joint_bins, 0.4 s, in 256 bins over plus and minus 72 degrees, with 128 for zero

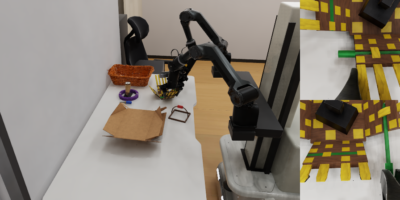R joints -15 133 -20 -24 -49 -17, 257 -311 43, 47 17 -86, 34 -94 0, 8. L joints -54 148 -106 -3 36 14, 293 -136 53, 9 -24 -97, -93 -38 0, 71. Camera 276 1183 758, 9 -87 -49, -99 -11 0

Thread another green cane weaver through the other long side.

136 126 121 130 136 136 0 129 128 128 128 128 129 77
